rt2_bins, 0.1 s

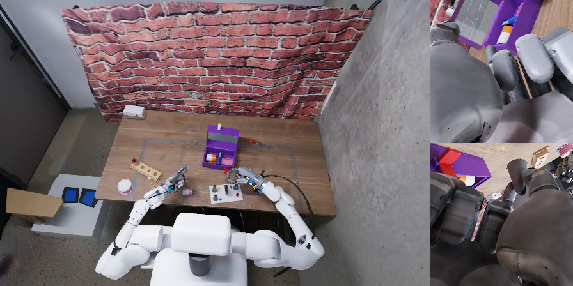R 443 -92 142, -13 75 -64, -98 -20 -4, 12, tips -56 -153 231, -54 -173 231, -28 -144 134, -8 -148 132, 10 -153 129. L 471 151 169, 56 -79 23, 22 -13 -97, 43, tips -71 139 220, -70 192 220, -32 146 135, -10 144 129, 6 152 117. Camera -191 -40 1440, 56 3 -83, 8 -100 2

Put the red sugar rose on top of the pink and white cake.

0 128 119 122 113 125 132 255 128 128 128 128 128 128 128 128 128 128 128 128 128 128 128 130 138 127 141 125 121 131 128 128 128 128 128 128 128 128 128 128 128 128 128 128 128
